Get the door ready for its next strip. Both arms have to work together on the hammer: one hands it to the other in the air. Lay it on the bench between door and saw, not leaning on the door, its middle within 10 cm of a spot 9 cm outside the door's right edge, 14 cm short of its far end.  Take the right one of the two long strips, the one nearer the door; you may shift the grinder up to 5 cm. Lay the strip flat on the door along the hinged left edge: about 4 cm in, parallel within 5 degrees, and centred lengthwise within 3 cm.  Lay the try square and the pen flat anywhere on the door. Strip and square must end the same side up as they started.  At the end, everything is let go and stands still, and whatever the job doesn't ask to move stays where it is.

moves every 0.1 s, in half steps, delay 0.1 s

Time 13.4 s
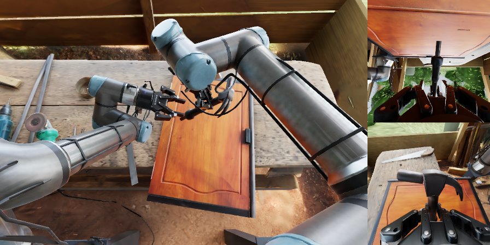C564 R531645340546588488475500403026 L498649338595531492508502600054

R669506589500590500490 L312506535463454535500
R669506592500592500490 L308512537460450539500
R670506594500594500490 L306516538459448540500
R670506594500594500490 L306518538458446542500
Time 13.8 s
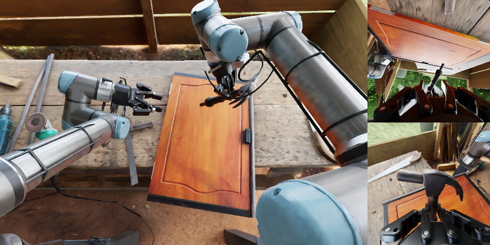C564 R549645349540588474445500416026 L479649342590543503490515598054

R672506595499594502490 L306518538458446542500
R672506595499594502490 L304518537458446542495
R671506597499596502490 L303516538458446542495
R671506597500596500490 L303516538458446542494
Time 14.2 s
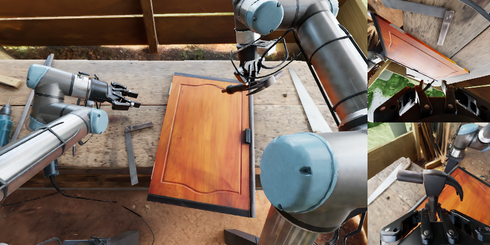C564 R572646363524588460415500448026 L452652348578561514462529588054

R671506597498596499490 L303516538457446541490
R669510596498594499490 L303516538457446541500
R668512593498594499490 L303514538457444541500
R663538583499580502490 L303514538458444542500
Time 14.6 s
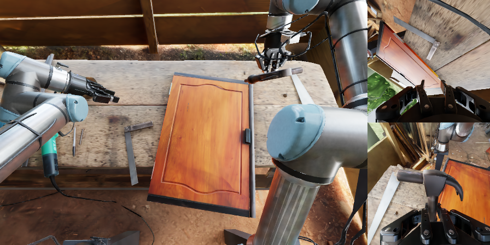C564 R590647373509588454402500480026 L432654352565574517441534573046

R661562572499566502490 L303514538458446542500
R644596544504544501490 L303516538458446542500
R626622520509528501490 L303518538458446542500
R587626488525514498490 L303518538458446542500
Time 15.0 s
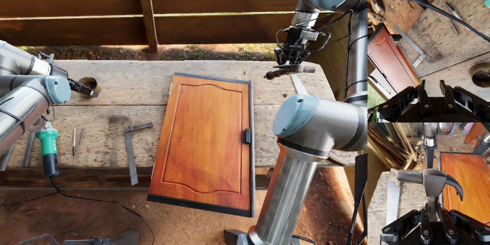C564 R612655383495589454401500511026 L405656358544588515419532548044

R552602475527508496490 L350514529468458531500
R524594449545504493490 L350514529468458531500
R504596431558502492490 L347514529468458531495
R493604419570500491490 L333516532464454536495
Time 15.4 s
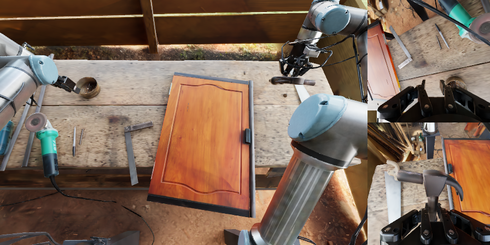C564 R618668380495594467401500514026 L385657361528595508407525527044

R488614416579500489490 L319520535460450539495
R485622416584500488490 L312526535459446540490
R486626426587500488490 L311538537460448539500
R486628434590500487490 L312548535463452538500
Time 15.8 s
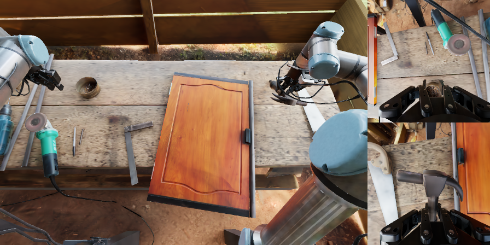C564 R618680372499600494401500514026 L366659365514599499401514507039

R489616447584500488490 L317564536473466527500
R490602457580500488490 L321576533481478518504
R492582468571500489490 L328592533489488510505
R492564476563500491490 L333606532495494504505
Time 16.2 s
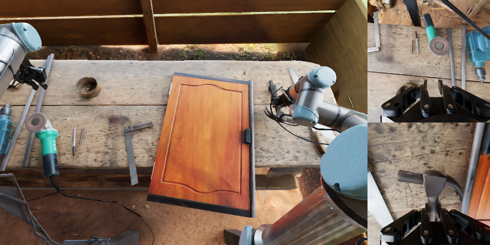C564 R617695367504596528401500515026 L344665369503599488401502490034

R492544483544498495490 L346610531498496503505
R493526488528498497490 L355612527
R495514492516498498523 L382594523
R496508495507500500523 L407578518
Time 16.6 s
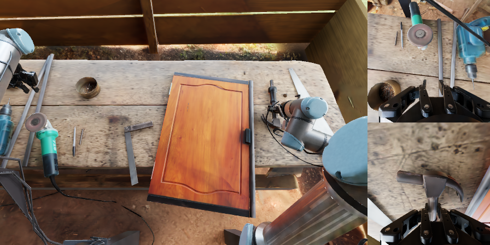C564 R616701365507588547401500514026 L325677373502599486401500488039

R498506496503500499523 L439554513
R498504496500500500523 L463536509
R497486486500500500522 L480522506
R495468475 L489514502
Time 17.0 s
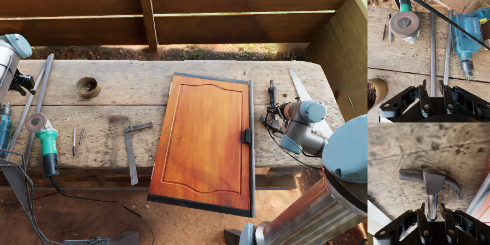C564 R616701365507587550401500514047 L317684375501599486401500488039

R492426454 L494508501
R490390439 L497506501
R488366423 L499506502
R488350416 L499504502
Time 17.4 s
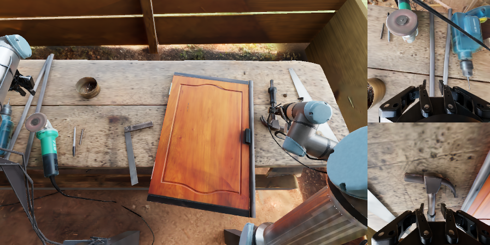C564 R615692359507587550401500514049 L316685375501599486401500488039

R488366423
R491386434
R492424454
R495452471
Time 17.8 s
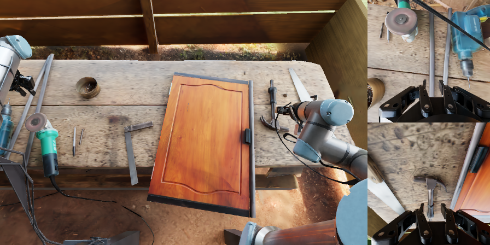C564 R614678351507587550401500514049 L316686375501599486401499488039

R497474483
R498486492
R499494494
R499496497
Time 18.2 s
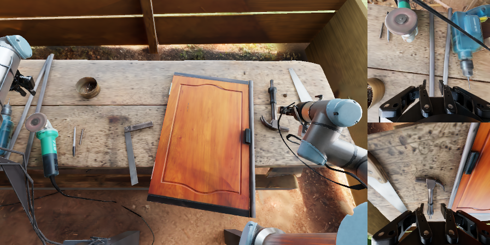C564 R614674348507587550401500514049 L316686375501599486401499488039

hold
hold
hold
hold
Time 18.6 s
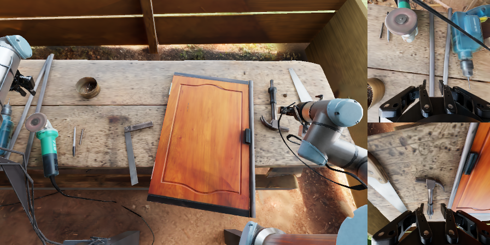C564 R614674348507587549401500514049 L316686375501599486401499488039

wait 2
L500516500506500499500
L499536502512500500500
L497568501522500503500
L494594501529500503500
L494596501525500502500
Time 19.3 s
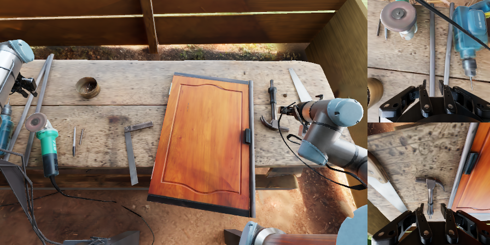C564 R614673348507587549401500514049 L316691375501600492401500487039

L496590499518500502500
L497572498511500502500
L498556499506500502500
L499542497
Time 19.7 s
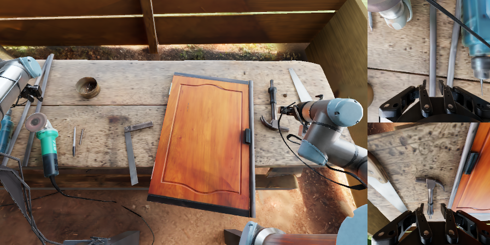C564 R614673348507587549401500514049 L315701376500600499401500487039

L499530497
L499520497500500500461
L499512497500500500461
L499510497498500499461
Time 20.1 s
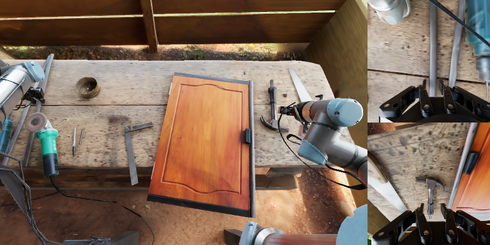C564 R614673348507587549401500514049 L315704376500600500401500487038

L499508497
L499486497498500499476
L501464498500500500478
L500418500500500500478
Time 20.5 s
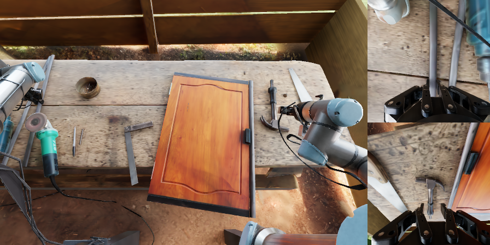C564 R614673348507587549401500514049 L315704375500600499401500487022

L499376502502500501478
L499342504
L501326503
L501342503
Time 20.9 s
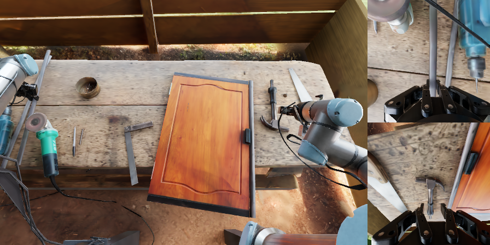C564 R614673348507587549401500514049 L315693375500600499401500487022

L499364502
L499404502
L499438502
L500462500
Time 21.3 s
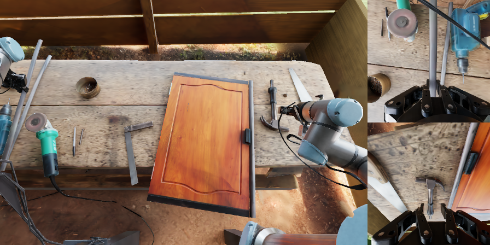C564 R614673348507587549401500514049 L315676375500600499401500487022

L500476500
L502484501
L502492501
hold
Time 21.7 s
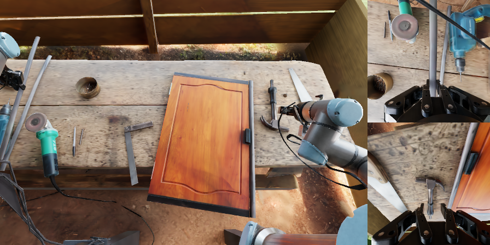C564 R614673348507587549401500514049 L315673375500600500401500487022

L502504501
L502506501
L500508500
L500508500
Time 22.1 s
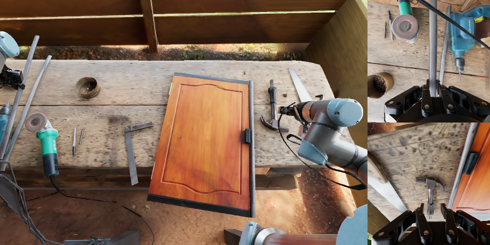C564 R614673348507587549401500514049 L315672375500600500401500487022

L500506500
L500504500
L500504500
hold
hold
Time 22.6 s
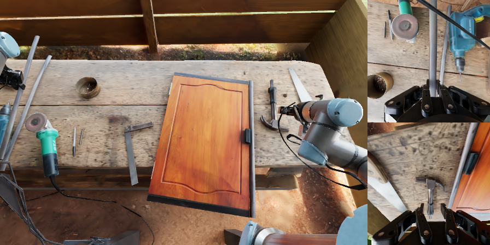C564 R614673348507587549401500514049 L315673375500600500401500487022

hold
hold
hold
hold
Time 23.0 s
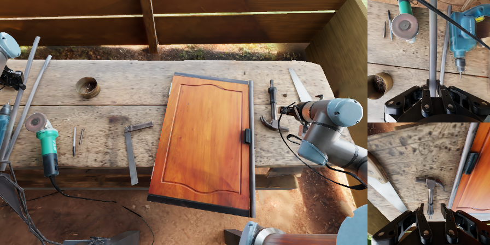C564 R614673348507587549401500514049 L315673375500600500401500487022

hold
L514488497
L530478494
L572470485500502500490
L611462477
L652470468500506500490
L683480462500508500490
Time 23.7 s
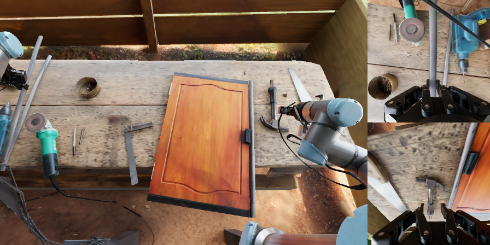C564 R614673348507587549401500514049 L322671374500600500401500488022

L705488457500510500490
L717496453500510500490
L723498452500510500490
L725500451501510498490
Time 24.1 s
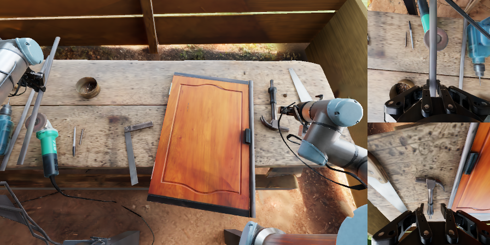C564 R614673348507587549401500514049 L349669369500600499400500492022

L727502452501510498490
L728502451503510499490
L728504451502510501490
L728504451502510501490
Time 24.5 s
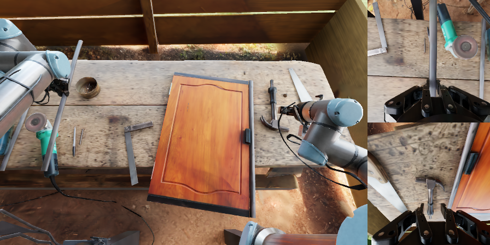C564 R614673348507587549401500514049 L377670363500600500400500496022

L726504450500510500490
L725504451500510500490
L725502451500510500490
L725502451500510500490
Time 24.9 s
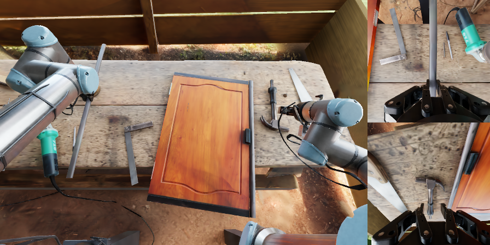C564 R614673348507587549401500514049 L404671358500600499400500501022

L728504451500510500490
L728504451500510500490
L726514450500510500490
L725522451500512500490
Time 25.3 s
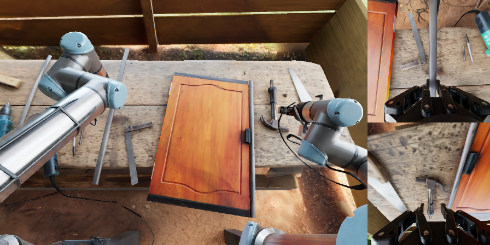C564 R614673348507587549401500514049 L428671353500600499400500504022

L721542451503512499490
L717560453503512499490
L710586453500510500490
L702602455500510500490
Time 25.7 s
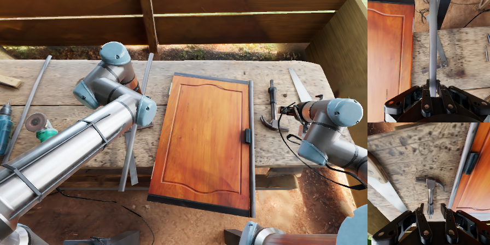C564 R614673348507587549401500514049 L459676347500600500400500510022

L684608460500510500490
L668610462500510500490
L621602472500506500490
L581594479
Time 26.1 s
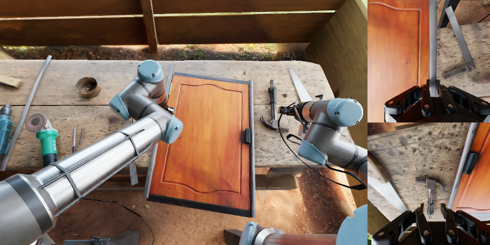C564 R614673348507587549401500514049 L480689343500600500401500514022

L546574487
L522558493
L510538495
L504524498
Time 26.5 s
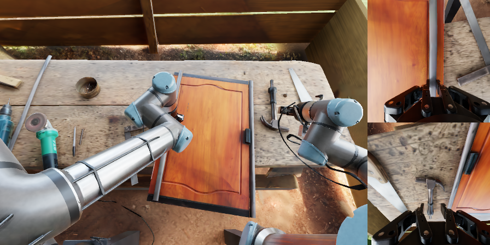C564 R614673348507587549401500514049 L486698341500600500401500514022

L502514497500500500517
L499508497500500500517
L499504497500500500517
L499502497500500500517
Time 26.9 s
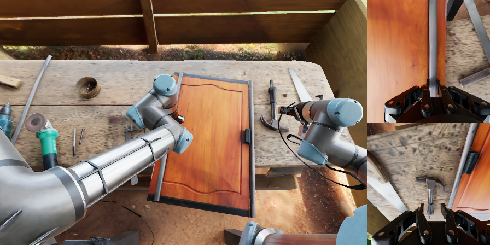C564 R614673348507587549401500514049 L486699341500600500401500514025

L499502497500500500511
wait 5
L502480501
L500462500
L481428500
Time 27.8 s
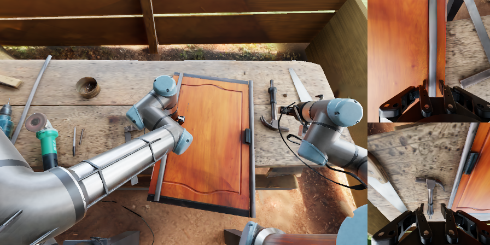C564 R614673348507587549401500514049 L486699341500600500401500514039

L462398499500498500500
L408410495500492500500
L361430490500488500500
L321458486500484500494
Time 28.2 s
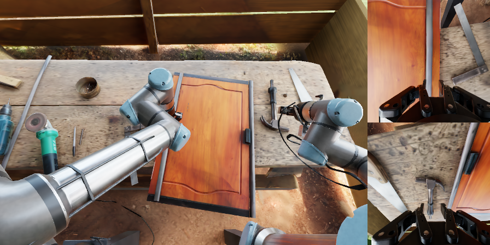C564 R614673348507587549401500514049 L480689340500600500401500512039

L297478482500482500494
L285490479500482500491
L279496480500482500491
L276498478500482500494
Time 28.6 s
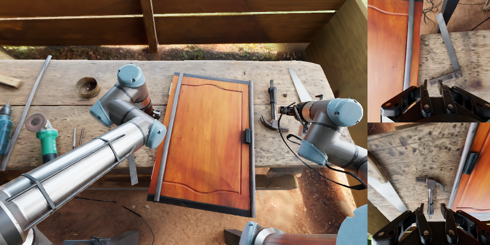C564 R614673348507587549401500514049 L458686339500600500400500506033

L276500478500480500495
L276500478500480500495
L276500478500480500495
L276500478500480500495
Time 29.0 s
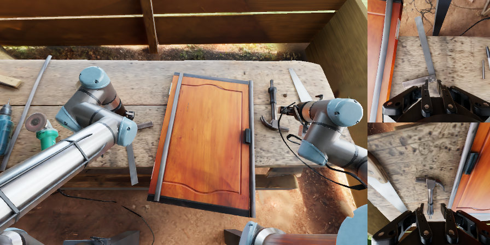C564 R614673348507587549401500514049 L428686336500600499400500497027

L273500478500480500495
L273504478500480500492
L273508478502480501492
L287512478502482501494
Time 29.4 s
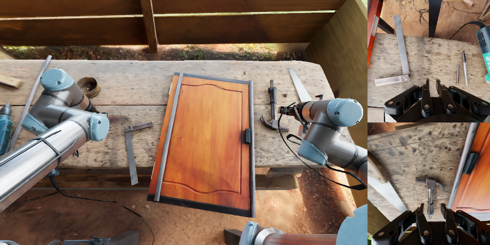C564 R614673348507587549401500514049 L401687334500600499401500488022

L302516481502484501494
L339518483500486500500
L373518486500490500500
L416512493500494500500
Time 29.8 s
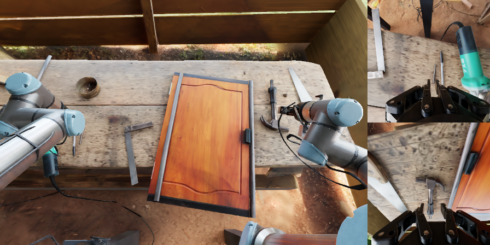C564 R614673348507587549401500514049 L381688332500600500402500482017

L448508495
L472504499
L486502500
L493500500
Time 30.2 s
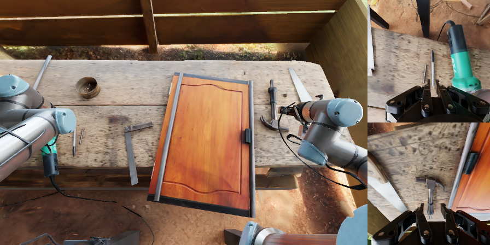C564 R614673348507587549401500514049 L373689331500600500402500481017

L497500501
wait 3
L501514491500498500500
L500528481
L501552477500496500500
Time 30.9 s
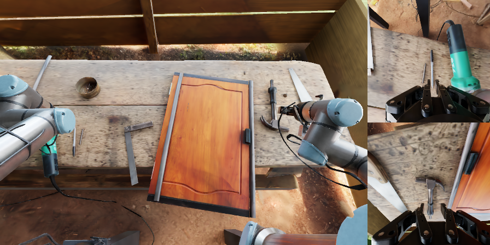C564 R614673348507587549401500514049 L372690331500600500402500480017

L501574472
L501576479
L501574484
L501562491
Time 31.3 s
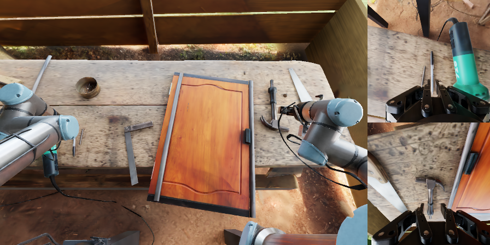C564 R614673348507587549401500514049 L372697328500600500402500479017

L500550493
L501534496
L501522496
L501512496500498500483
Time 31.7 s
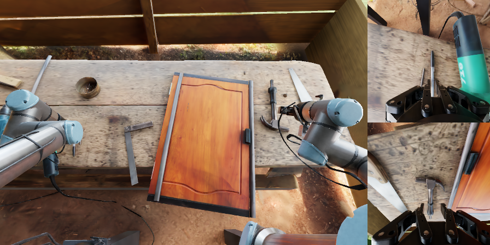C564 R614673348507587549401500514049 L372703327500600500402500479017

L501508496500498500483
L501504496500498500483
L501502496
L501484498498500499493
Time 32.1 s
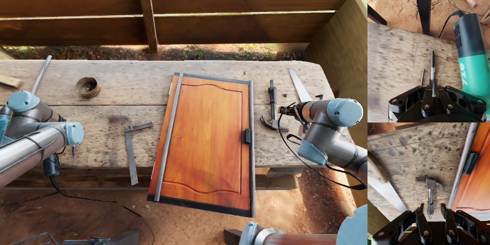C564 R614673348507587549401500514049 L372704327500600500402500479007

L501468498498500499493
L501436498498500499493
L501406503
L501402503
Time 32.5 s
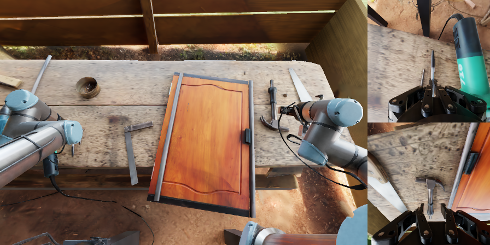C564 R614673348507587549401500514049 L372701327500600499402500478007

L501408503
L502432501
L500454500
L500472500
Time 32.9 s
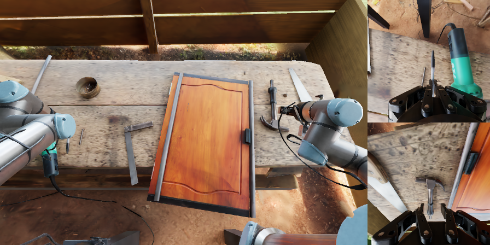C564 R614673348507587549401500514049 L372690327500600499402500478007

L500484500
L501490503
L501494503
L501494503
